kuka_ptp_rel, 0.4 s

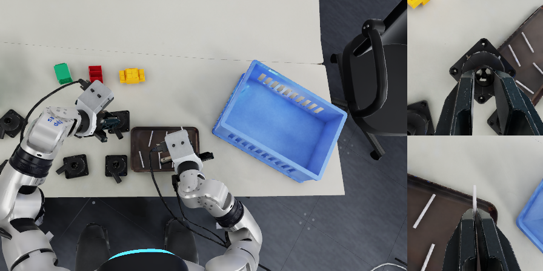R joints -28 -29 21 -34 66 72 -64, 300 -110 53, 79 -4 -62, 21 -92 33, 2. L joints -67 39 -28 14 -42 77 -31, 345 59 81, 24 -57 -78, -68 -68 29, 17. Camera 141 3 860, 20 -19 -96, -6 -98 18

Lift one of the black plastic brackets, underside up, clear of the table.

R: PTP_REL {A1 -6.77, A2 -14.16, A3 23.75, A4 -6.15, A5 -24.19, A6 -7.83, A7 3.95}
R: GRIP(0.0)
L: PTP_REL {A1 8.48, A2 3.50, A3 8.06, A4 2.65, A5 -12.28, A6 -7.80, A7 -6.58}
L: GRIP(0.0)
